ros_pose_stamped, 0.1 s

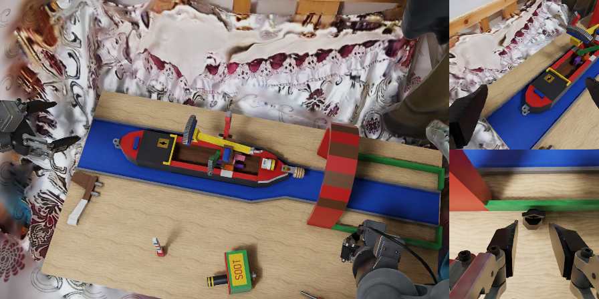R 386 -218 180, 49 -10 -86, -20 -98 0, 32. L 560 375 376, 51 -70 -50, -79 -61 6, 91. Camera 106 59 1290, 40 1 -92, 3 -100 0
right_pose: {position: {x: 0.3859, y: -0.2177, z: 0.1799}, orientation: {x: 0.961, y: -0.095, z: 0.259, w: 0.024}}
right_gripper: {position: 0.0321}
left_pose: {position: {x: 0.5599, y: 0.3747, z: 0.3757}, orientation: {x: 0.785, y: -0.368, z: 0.436, w: 0.242}}
left_gripper: {position: 0.0906}

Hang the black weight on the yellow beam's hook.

right_pose: {position: {x: 0.3881, y: -0.2188, z: 0.1756}, orientation: {x: 0.961, y: -0.096, z: 0.260, w: 0.025}}
right_gripper: {position: 0.0330}
left_pose: {position: {x: 0.5599, y: 0.3747, z: 0.3759}, orientation: {x: 0.785, y: -0.368, z: 0.435, w: 0.242}}
left_gripper: {position: 0.0908}
